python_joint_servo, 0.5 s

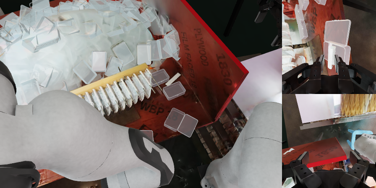R joints 54 -71 -38 -134 -37 71 71, 286 -415 430, -1 1 -100, -100 -1 1, 85. L joints -53 6 -31 -163 96 127 -120, 171 2 60, 78 -11 -62, -61 9 -79, 23. Camera -111 29 900, 50 -11 -86, -22 -98 0
right.servo_j([0.945, -1.234, -0.659, -2.332, -0.644, 1.245, 1.247])
right.gripper.move(0.085)
left.servo_j([-0.925, 0.108, -0.537, -2.852, 1.668, 2.213, -2.092])
left.gripper.move(0.023)

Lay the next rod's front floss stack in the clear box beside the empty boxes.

left.servo_j([-0.950, 0.046, -0.556, -2.874, 1.606, 2.239, -2.056])
